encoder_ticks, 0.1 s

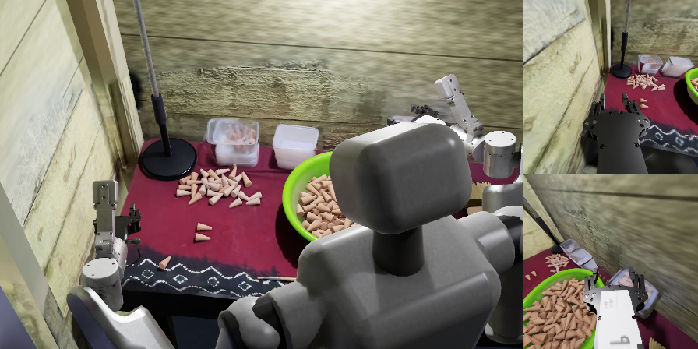R joints -4 13 31 -125 4 49 45, 466 -329 216, 93 26 -27, 26 -96 -2, 70. L joints 7 17 -31 -124 -4 50 -49, 453 335 195, 90 -28 -35, -29 -96 0, 40. Camera -428 384 1227, 62 -25 -74, -38 -93 0
1999,2199,2403,631,2097,2610,2556,70,2128,2243,1698,641,2005,2613,1489,40

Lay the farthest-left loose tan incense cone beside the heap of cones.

1999,2199,2403,631,2097,2610,2556,70,2161,2276,1714,663,2005,2591,1449,38
